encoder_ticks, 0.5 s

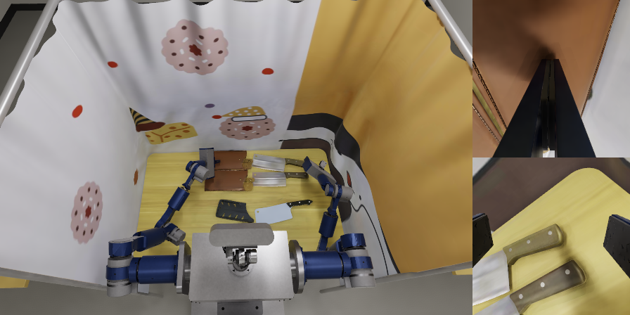R joints -89 84 109 -129 13 83 25, 523 -397 124, 74 -8 -67, -44 -81 -38, 86. L joints -112 -106 119 -77 0 66 -117, 603 99 25, 50 -35 -79, 85 1 53, 0. Camera -112 21 1369, 48 -2 -88, -3 -100 1
1033,3008,3286,586,2194,2997,2328,86,775,847,3407,1176,2053,2794,716,0

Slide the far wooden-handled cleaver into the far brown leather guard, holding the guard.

1114,3034,3264,613,2157,3072,2390,86,775,847,3407,1176,2053,2794,716,0
